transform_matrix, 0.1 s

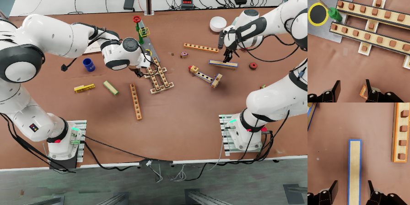R 445 -500 77, -1 0 -100, 96 -29 -1, 58. L 347 98 108, 23 1 -97, -79 -58 -19, 50. Camera -257 11 1030, 39 -1 -92, -5 -100 -1
right matrix: 0.288 0.958 -0.007 0.445 0.958 -0.288 0.000 -0.500 -0.002 -0.007 -1.000 0.077; gripper: 0.058
left matrix: 0.565 -0.792 0.230 0.347 -0.816 -0.578 0.011 0.098 0.125 -0.194 -0.973 0.108; gripper: 0.050

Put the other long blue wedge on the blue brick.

right matrix: 0.286 0.958 -0.007 0.445 0.958 -0.286 0.000 -0.500 -0.002 -0.007 -1.000 0.077; gripper: 0.057
left matrix: 0.520 -0.832 0.192 0.339 -0.852 -0.521 0.048 0.133 0.060 -0.189 -0.980 0.114
